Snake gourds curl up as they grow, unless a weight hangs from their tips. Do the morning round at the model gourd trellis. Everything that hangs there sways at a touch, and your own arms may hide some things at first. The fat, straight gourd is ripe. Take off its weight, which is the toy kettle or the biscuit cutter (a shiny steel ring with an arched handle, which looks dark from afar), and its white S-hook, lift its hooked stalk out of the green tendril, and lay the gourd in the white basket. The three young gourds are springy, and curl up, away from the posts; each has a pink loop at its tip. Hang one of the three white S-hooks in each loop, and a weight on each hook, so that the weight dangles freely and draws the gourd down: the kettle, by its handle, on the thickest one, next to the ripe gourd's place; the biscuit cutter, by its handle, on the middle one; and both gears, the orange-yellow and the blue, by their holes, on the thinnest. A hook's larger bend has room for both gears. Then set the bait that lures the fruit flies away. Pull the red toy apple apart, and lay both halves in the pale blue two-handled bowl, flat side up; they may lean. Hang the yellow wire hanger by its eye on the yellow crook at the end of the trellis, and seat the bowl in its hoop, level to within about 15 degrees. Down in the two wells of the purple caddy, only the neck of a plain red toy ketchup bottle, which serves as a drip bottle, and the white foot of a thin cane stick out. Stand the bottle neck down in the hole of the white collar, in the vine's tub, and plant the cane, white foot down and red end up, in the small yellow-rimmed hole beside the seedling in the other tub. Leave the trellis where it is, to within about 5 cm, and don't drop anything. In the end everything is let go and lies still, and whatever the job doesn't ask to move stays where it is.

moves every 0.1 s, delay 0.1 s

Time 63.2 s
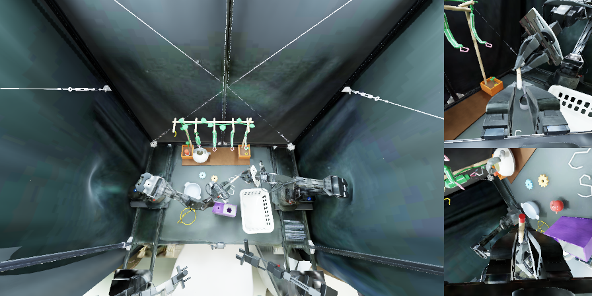C564 R527748320422557525539577450008 L519746310578500562562500422010

L500500500500500500513
L500500500
hold
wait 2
L488501492
L476502483500500501500
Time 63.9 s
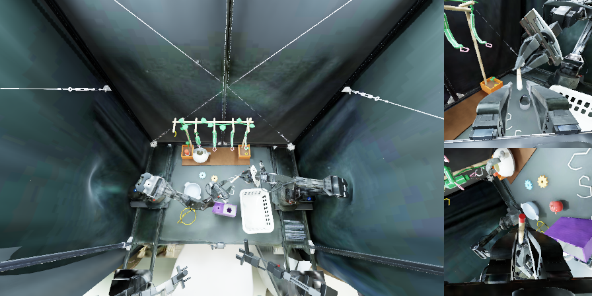C564 R527748320422557525540577450008 L519747310578500563563500422024

L469502494499497501500
L467505509498494501500
L472506520498493501500
R503504508504501497493 L473507527498492501500
R506509516509501494493 L473509532497491501500
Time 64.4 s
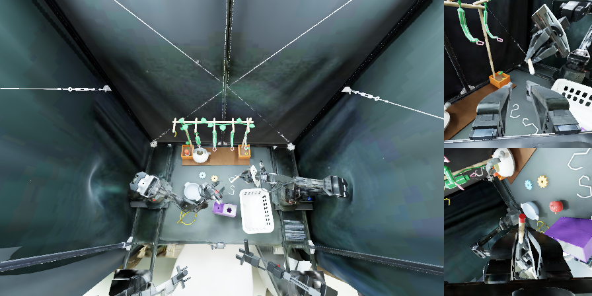C564 R528748321422557526540577450008 L507749310574502567567501426024

R508512521512501492493 L472510536497490502500
R506511516509501493493 L479507528498493501500
R507511516509501493493 L479508527498493501500
R508512518510500492493 L476509529498492501500
R508513521512500491493 L472511534498490502500
